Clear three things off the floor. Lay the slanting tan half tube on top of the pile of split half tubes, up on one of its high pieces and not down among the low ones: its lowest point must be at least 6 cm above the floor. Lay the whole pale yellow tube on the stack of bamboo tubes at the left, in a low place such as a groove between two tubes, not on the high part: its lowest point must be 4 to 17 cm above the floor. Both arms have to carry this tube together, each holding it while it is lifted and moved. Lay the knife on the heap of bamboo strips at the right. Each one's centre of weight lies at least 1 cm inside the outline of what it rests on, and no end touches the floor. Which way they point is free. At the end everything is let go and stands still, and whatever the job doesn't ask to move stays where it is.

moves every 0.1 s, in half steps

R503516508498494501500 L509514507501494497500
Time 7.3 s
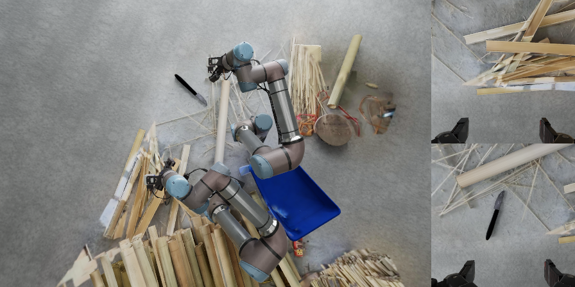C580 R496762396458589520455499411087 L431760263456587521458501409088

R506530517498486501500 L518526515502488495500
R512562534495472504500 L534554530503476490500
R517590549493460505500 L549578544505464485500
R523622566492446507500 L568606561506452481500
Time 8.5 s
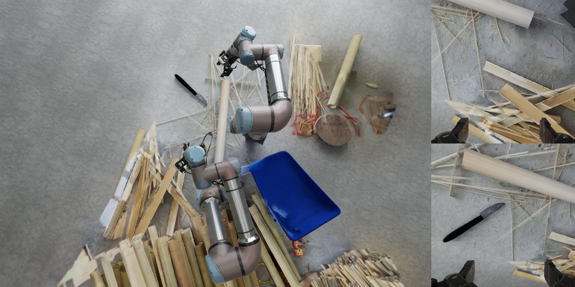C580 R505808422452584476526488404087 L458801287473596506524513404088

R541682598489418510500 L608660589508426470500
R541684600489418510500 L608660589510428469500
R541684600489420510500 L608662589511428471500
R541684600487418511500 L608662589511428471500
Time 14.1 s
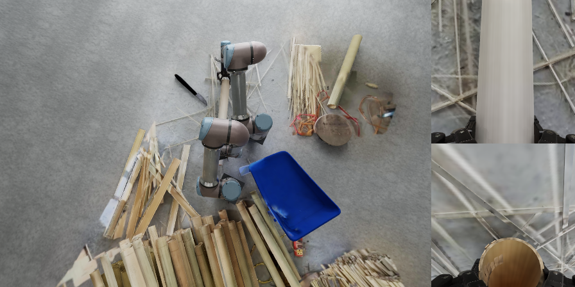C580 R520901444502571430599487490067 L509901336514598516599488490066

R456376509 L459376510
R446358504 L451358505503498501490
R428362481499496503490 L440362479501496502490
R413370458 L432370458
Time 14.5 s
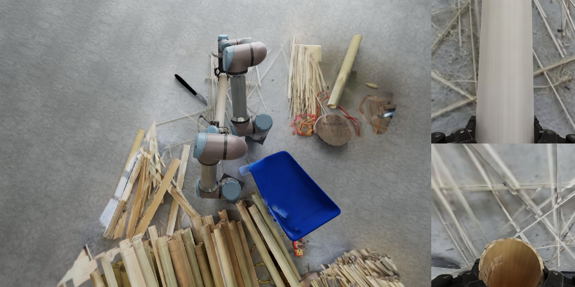C580 R515887445502571430599487491067 L505888337514598516599488491066

R389390420499492503490 L418390418501492502490
R370406389499490504490 L410406388501490502490
R352420363499488504490 L400420359501488504490
R342428346499486504490 L396428344499486504490
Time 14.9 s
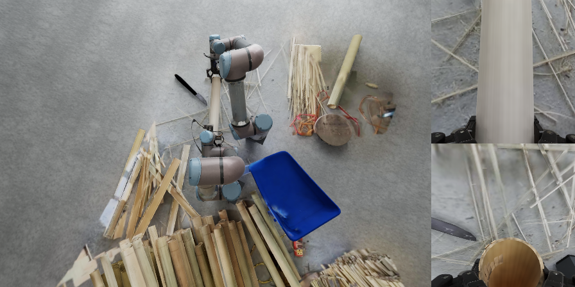C580 R499873433504571430599489495067 L493873325512598517599489495066

R337432337498486505490 L393434334495486504490
R334434329495486504490 L393436328489486504490
R339436325491486503490 L395440323482486504490
R342438322489486504490 L398442319480488503490
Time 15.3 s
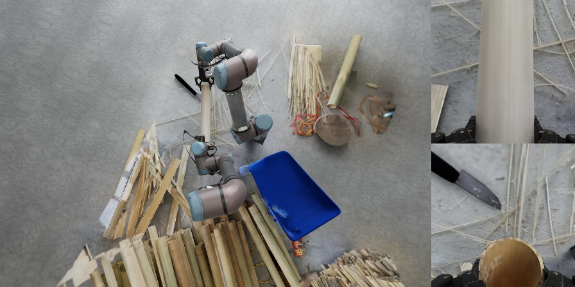C580 R479865413507570429600491501067 L480865305509599514600491501066

R351442317489488504490 L406444317478488504490
R359444314489488504490 L412446315478488504490
R368448311489488504490 L421450311478488504490
R377452308486488503490 L429452309477488502490
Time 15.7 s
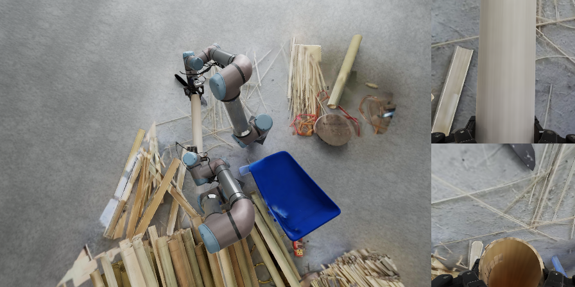C580 R462858390510566426599492507067 L468858283507600505599493507066

R388456302486488503490 L440458305477490502490
R397460299486490503490 L448460302475490502490
R409464295486490503490 L457464299475490502490
R418468291488490502490 L466468294475490500490
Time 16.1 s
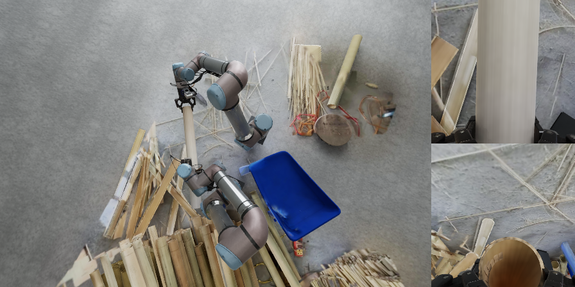C580 R450854369513563423599494511067 L462854262506600497599494512066

R433472286486490503490 L475474290477492500490
R443476283488490502490 L483478288477492500490
R454482279486492503490 L492482284477492500490
R462484276486492503490 L500484282477492500490
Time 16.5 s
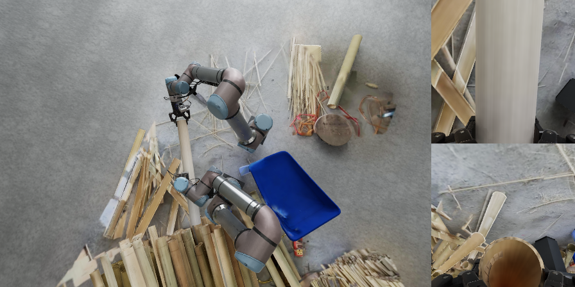C580 R441850340516558420599496516067 L459851233506599486599496517066

R470488275486492503490 L505486280477492500490
R473490272486492503490 L509488278476492498490
R479492272487492500490 L513490277476492498490
R483492271487492500490 L517492278476492498490
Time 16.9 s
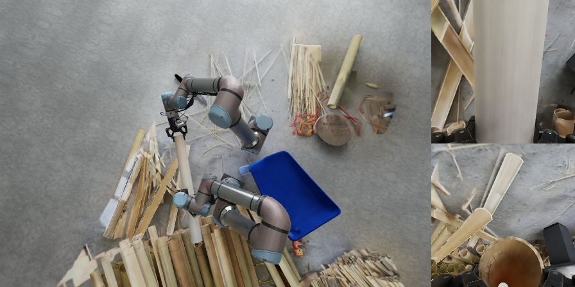C580 R438849316518554418598498520067 L459850210507597478598498520066

R490494272487494500490 L521492276476494498490
R498496272485494499490 L526492277476494498490
R506502271485494499490 L531494275475496496490
R515504270485496499490 L535494274475496496490
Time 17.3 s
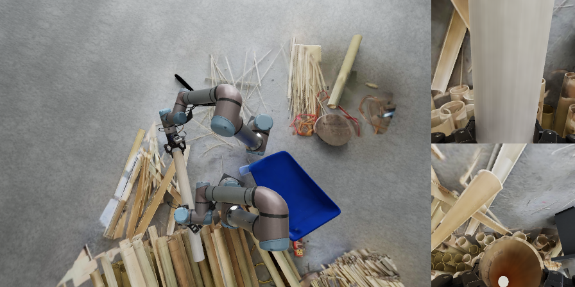C580 R437848286520549415597499523067 L462849180508594467597500523066

R525506269484496497490 L541496272475496494490
R533510268484498497490 L546498270475496494490
R544512268484498497490 L553500270475498494490
R552514268483498495490 L557500270474498492490
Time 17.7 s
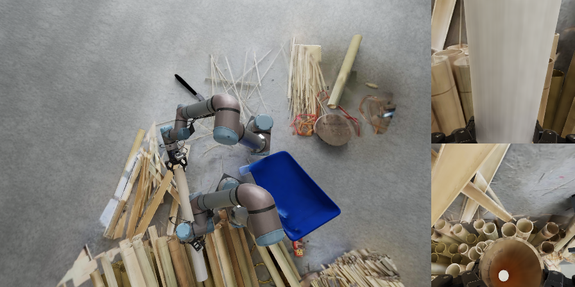C580 R440849258522544413597500524067 L466848152510590458597500525066

R559516269484498497490 L562502271476500493490
R563516268486500496490 L566502271481500494490
R562522279489500498490 L564510278485500495490
R560528286492500496490 L563518287490500497490
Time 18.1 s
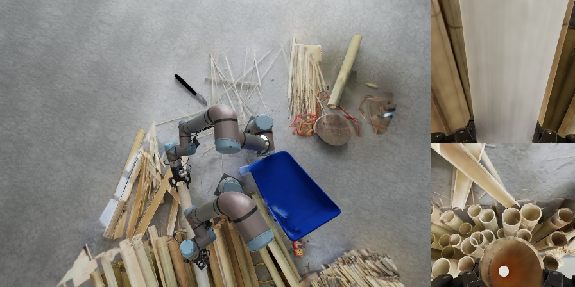C580 R446851234522540411597500524067 L473848128512586451597500525066

R556542311495500498490 L555538311495500498490
R549556332 L549556332
R538558368 L538558368
R529556396 L529558396
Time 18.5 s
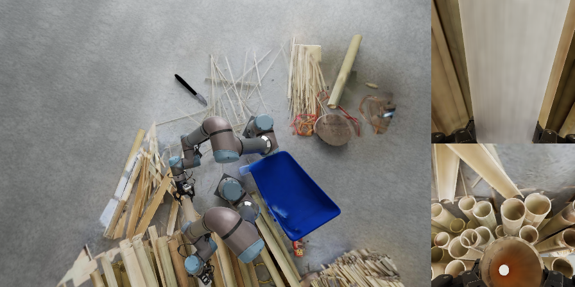C580 R452856211522538410597500524067 L479853106513585449597500525066

R520540431 L519542432
R513526457 L511528458
R507516476 L505516479
R504508488 L500510489
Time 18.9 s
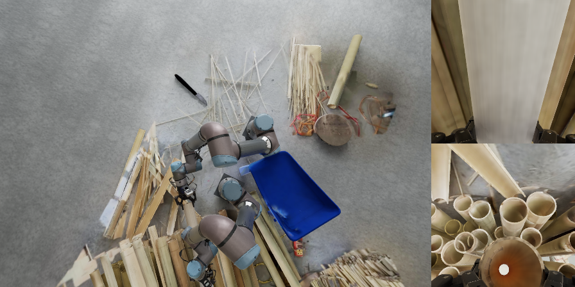C580 R454861203522538410597500524067 L481857098513585449597500525066

R502504495 L501506496
R501502497 L499504498
hold
hold
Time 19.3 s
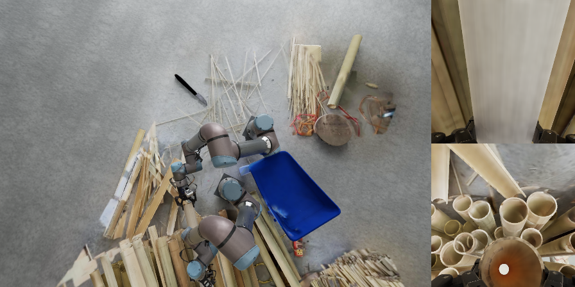C580 R455862203522537410597500524067 L482858097513585449597500525066

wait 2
R501512502 L499512503
R501526502 L499526503
R501542502 L499542503
R499554503 L499552503
R499552503 L499552503
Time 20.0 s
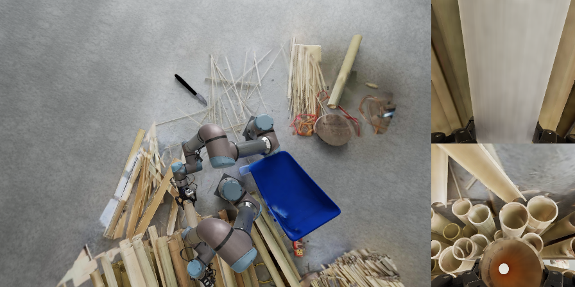C580 R455866203523537410597500524067 L481862097513585449597500525066

R498548501 L499546503
R499540503 L499540503
R499536503 L499534503
R501526502 L499524503
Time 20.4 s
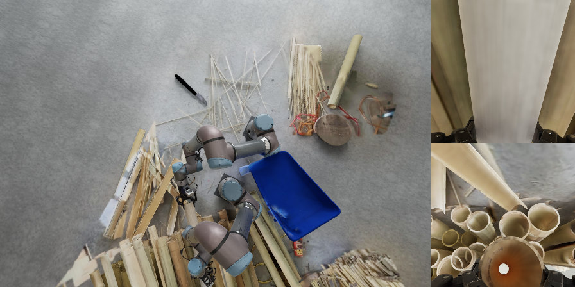C580 R455871203523537410597500524067 L481868097513585449597500525066

R501516502 L499516503
R501510502 L499508503
R499504503 L499504503
hold
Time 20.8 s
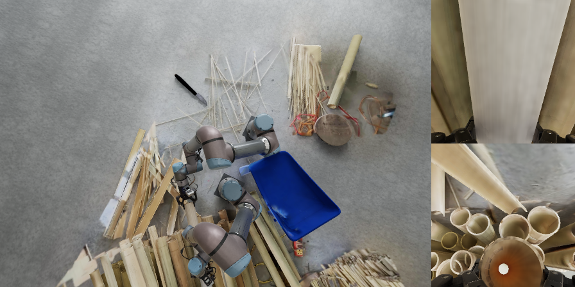C580 R455873203523537410597500524067 L481869097513585449597500525066

hold
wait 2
R499500503500500500520 L501498502500500500515
R499500503500500500520 L501498502500500500515
R499500503500500500520 L501498502500500500515
